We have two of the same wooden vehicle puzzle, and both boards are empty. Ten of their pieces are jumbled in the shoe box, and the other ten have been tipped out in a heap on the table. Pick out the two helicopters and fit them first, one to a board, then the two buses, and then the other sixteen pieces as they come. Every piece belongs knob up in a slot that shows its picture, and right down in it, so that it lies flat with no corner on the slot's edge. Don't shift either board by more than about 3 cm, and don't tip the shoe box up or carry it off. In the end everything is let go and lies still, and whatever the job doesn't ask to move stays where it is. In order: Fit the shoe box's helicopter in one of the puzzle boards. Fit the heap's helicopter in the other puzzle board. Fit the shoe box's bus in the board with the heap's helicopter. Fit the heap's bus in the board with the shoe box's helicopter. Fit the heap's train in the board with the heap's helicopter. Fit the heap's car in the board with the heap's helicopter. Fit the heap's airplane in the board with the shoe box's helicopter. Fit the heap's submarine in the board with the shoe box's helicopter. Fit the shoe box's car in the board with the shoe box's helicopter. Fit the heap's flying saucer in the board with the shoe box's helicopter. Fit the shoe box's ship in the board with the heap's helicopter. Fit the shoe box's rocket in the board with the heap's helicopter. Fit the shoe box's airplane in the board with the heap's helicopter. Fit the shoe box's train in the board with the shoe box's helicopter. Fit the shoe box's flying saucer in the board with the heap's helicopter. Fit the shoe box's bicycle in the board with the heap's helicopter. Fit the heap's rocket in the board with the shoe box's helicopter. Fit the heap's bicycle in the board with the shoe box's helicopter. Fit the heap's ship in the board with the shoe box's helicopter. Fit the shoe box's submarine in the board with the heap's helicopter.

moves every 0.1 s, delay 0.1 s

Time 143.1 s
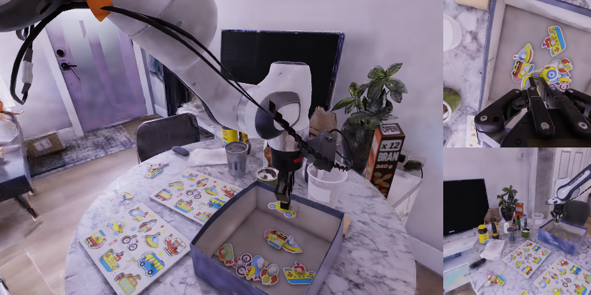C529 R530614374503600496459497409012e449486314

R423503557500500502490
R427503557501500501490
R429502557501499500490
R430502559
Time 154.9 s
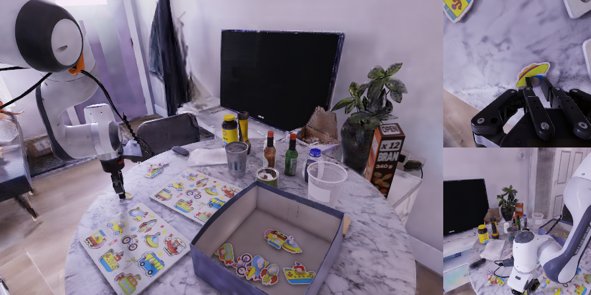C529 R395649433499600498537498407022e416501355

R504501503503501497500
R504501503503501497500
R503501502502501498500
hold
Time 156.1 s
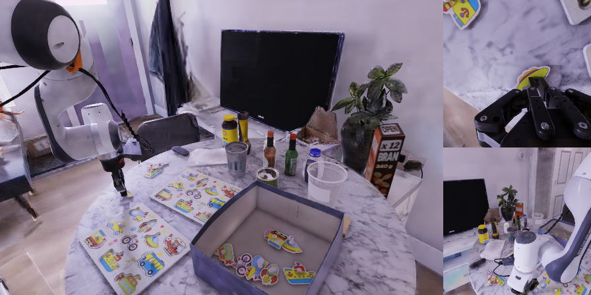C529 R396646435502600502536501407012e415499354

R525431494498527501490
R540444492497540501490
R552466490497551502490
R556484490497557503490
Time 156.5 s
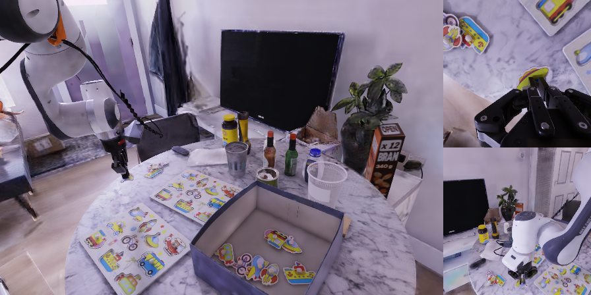C529 R403629438503600503510503401012e414489347

R558496492498561503490
R557501494498563503490
R555502499499563503490
R554502504500563503490
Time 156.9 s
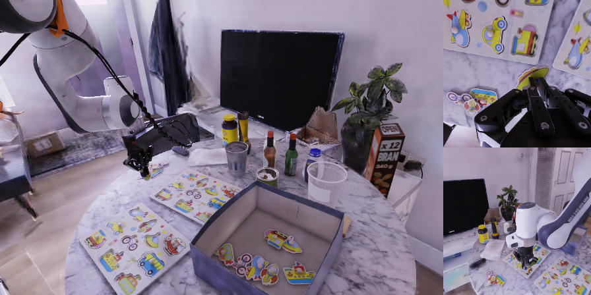C529 R423628435503600501450503413012e417488344

R552504507500563503490
R552507509500564503490
R551510510500564503490
R551512510500563504490
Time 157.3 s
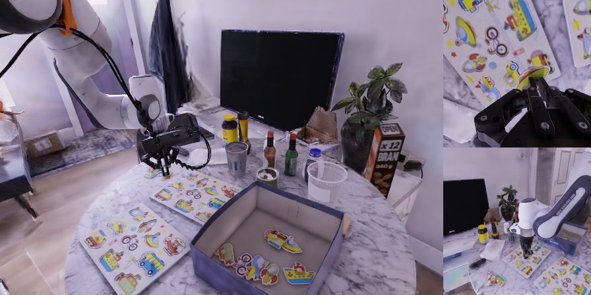C529 R442628435503600502407504462012e419489345

R551514509500563504490
R552515509499563504490
R551519508499563504490
R550521509499563505490
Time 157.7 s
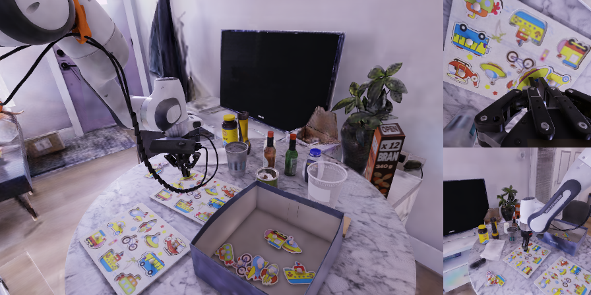C529 R460631436504600502404503527012e421495348

R546526506499562505490
R543530503499561505490
R531529501499555505490
R520527500499548505490
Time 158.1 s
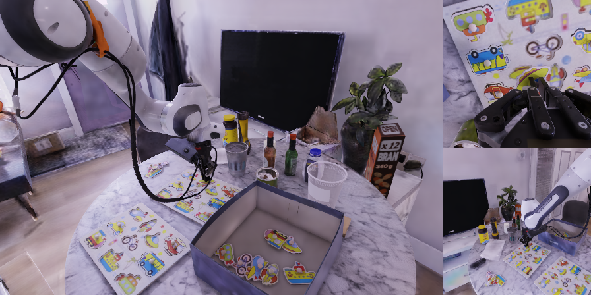C529 R477637436504600502439501579012e424502352

R506519502498536505490
R497512504498526504490
R492506506498516504490
R490503506499508505490
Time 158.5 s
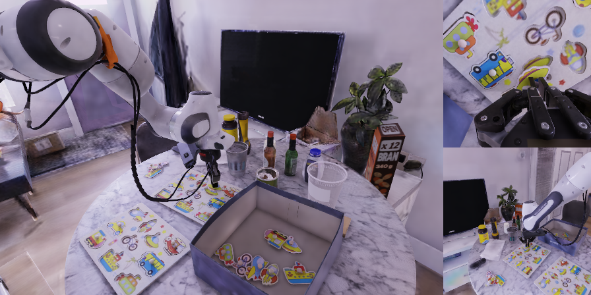C529 R483642435504600501472500596012e425508355

R490503504499504505490
R492503502498502505490
R492503501498501505490
R491504501498501505490
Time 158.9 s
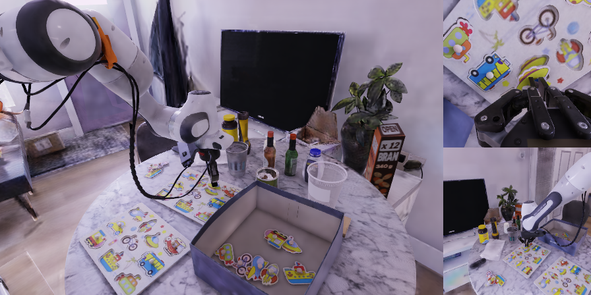C529 R482642435504600501477500597012e424508355

R493503502499500504490
R495503502
R497502501
hold
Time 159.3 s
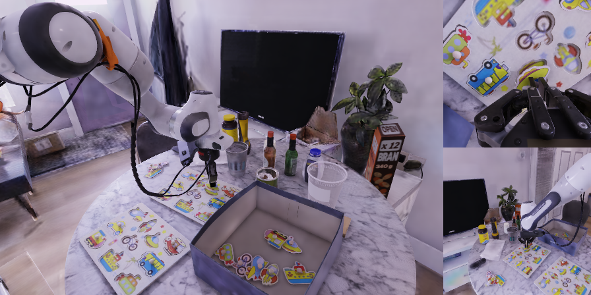C529 R481643436501600500478500598012e424509356

hold
hold
hold
hold
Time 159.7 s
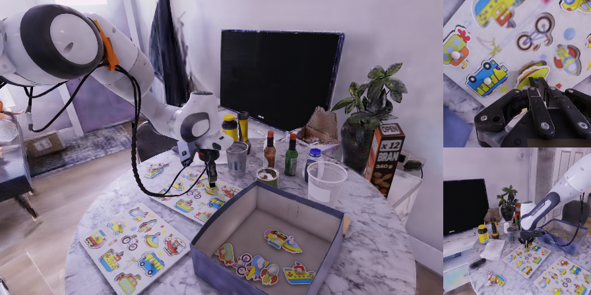C529 R480643436500600500477500597012e424510356

hold
R499502498
R498506498
R497509498
R497511498
R498510499
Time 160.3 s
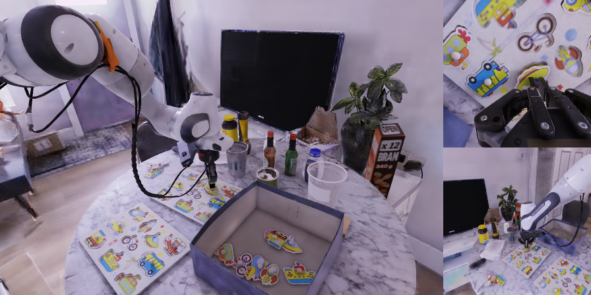C529 R480644436500600499477500597012e424510356

R498509500
R499507502
R500506503
R500505504
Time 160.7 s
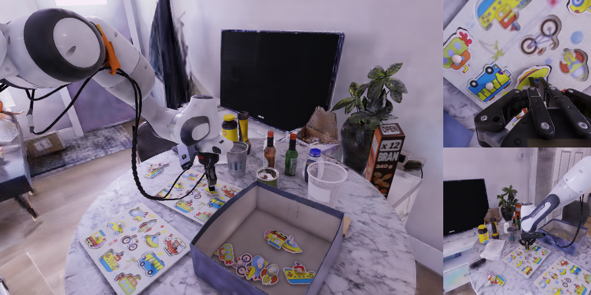C529 R480646434499600498477501597012e425511357

R500505505
R500505505
R500505505
R501505505
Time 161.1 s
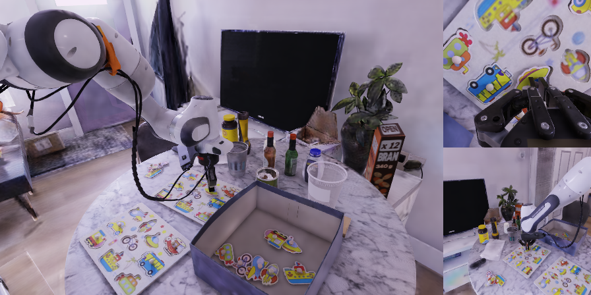C529 R479647434499600498477502597012e425512357

R501505505
R501505506
R501504506
R501504506
R501504505
R501504505
R500504504
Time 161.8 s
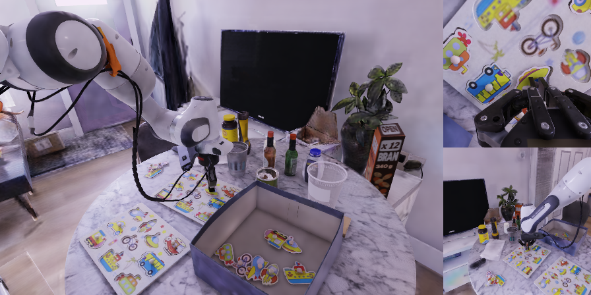C529 R480647435499600498477501597012e425512357

R500504503
R499503501
R499503500
hold
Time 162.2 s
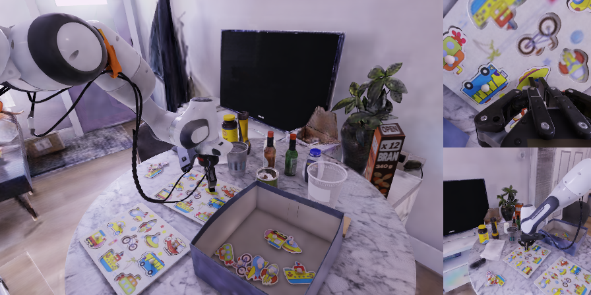C529 R480648436500600500477500597012e425513357

hold
R500500499500500500518
R500500499500500500518
R500484499500499500518
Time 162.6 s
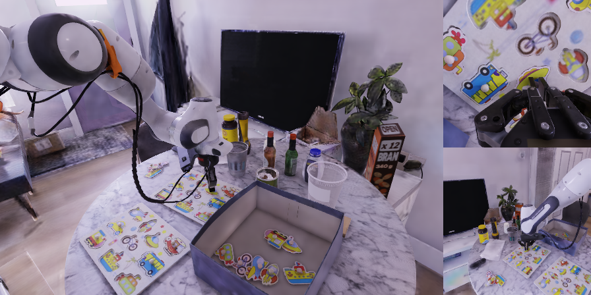C529 R480648436500600500477500597016e425513357

R500468498499499500510
R500437494499497500494
R500408489499495501493
R502398470497487501495
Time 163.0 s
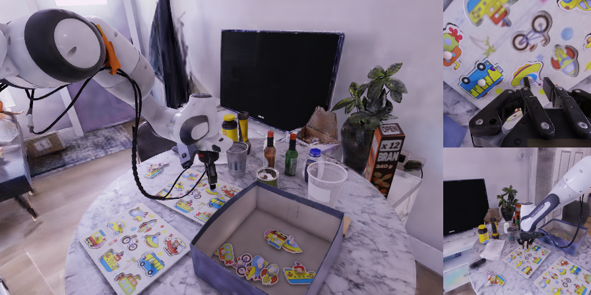C529 R480642438501600503476497597026e424509355

R505400451496480500500
R515427430495470500500
R523454418495464500500
R533480411495460500500
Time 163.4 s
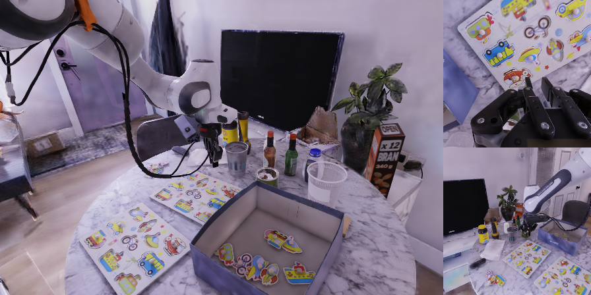C529 R486618431501600504457497590023e424493346

R538494411496458500500
R542500416497457500500
R543501421498456499500
R544500424499456499500
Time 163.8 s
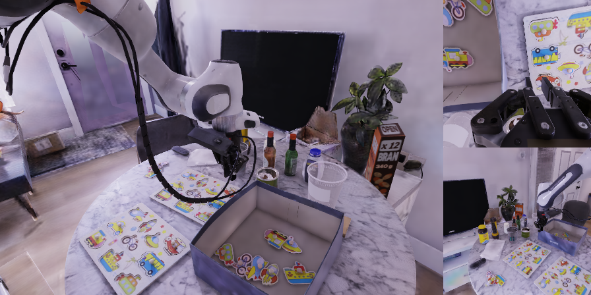C529 R498617410500600501428499569023e429487337

R544499426499456499500
R545501427499456498500
R546503427499455498500
R546511428499455498500
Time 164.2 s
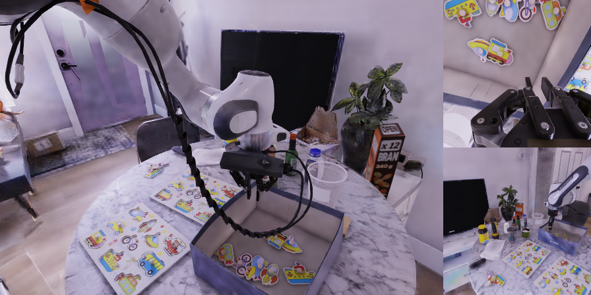C529 R516620386500600501404499528023e439486328

R547519428499455499500
R544530431499456499500
R542539434498457499500
R533537449498462498500
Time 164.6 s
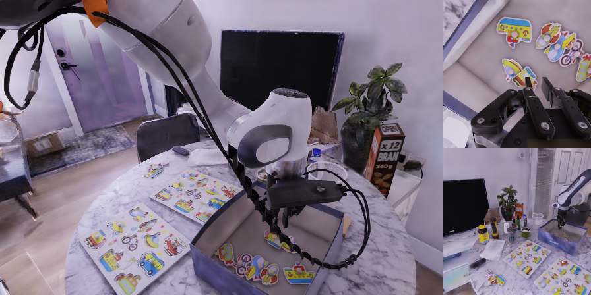C529 R530627364500600501401500484023e448489319

R526532463499466498500
R516519482499474498500
R510507493499480499500
R507499500498487499500
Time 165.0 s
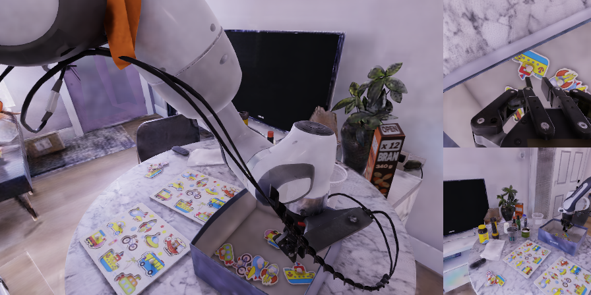C529 R537637351500600501411501455023e456494314

R505495501498492499500
R504495499498495499500
R503496497498497499500
R502496495498497499500
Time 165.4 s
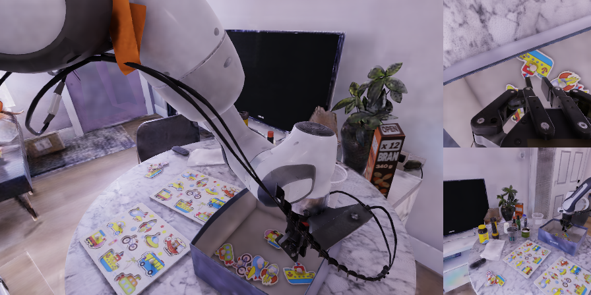C529 R538637352501600502414501449023e457495314

R502496495498497499500
R502496496
R501496497
R500497498
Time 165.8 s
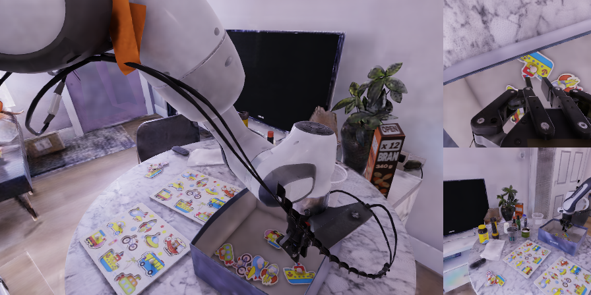C529 R538637352501600501415501447023e457495313

R499497498
R499498498
R499498499
R498498499
R498498499
R498499499
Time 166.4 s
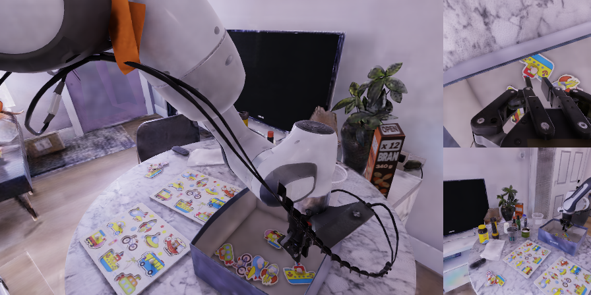C529 R539637352502600500416502447023e457495313

R497499499
R497500499
R497500499
R497500499
R498500499
hold
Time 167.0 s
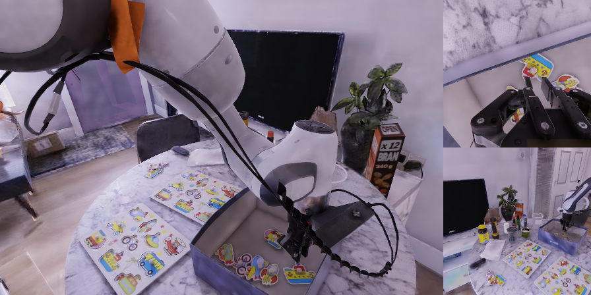C529 R539637351502600500416501447023e457495313

hold
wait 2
R505512498499501501500
R511524496
R511527496
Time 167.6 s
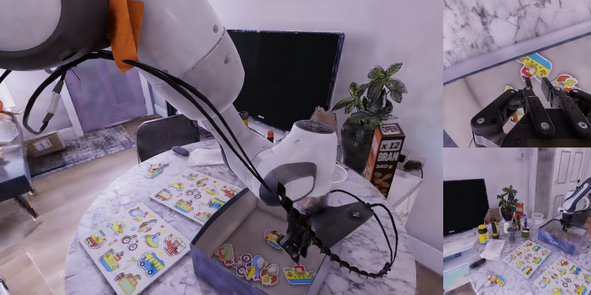C529 R538637351501600500415501447023e457495313

R512529498
R511524501
R510519502
R510517503
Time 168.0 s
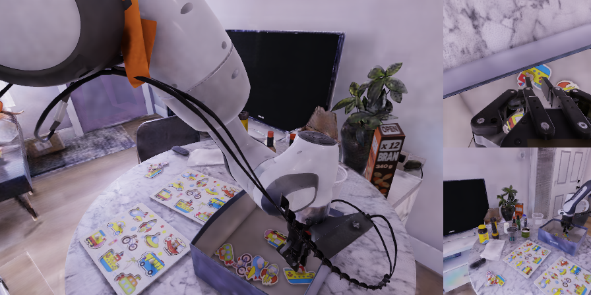C529 R538642349499600498415498447023e459498314

R510517503
R510517503
R510517502501500497500
R510515503501500497500
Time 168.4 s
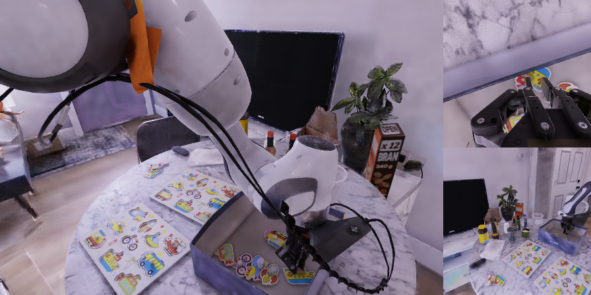C529 R537644349498600498415497447023e460499314

R510513503501500497500
R511511503501500497500
R512510503501500497500
R512510503501500497500
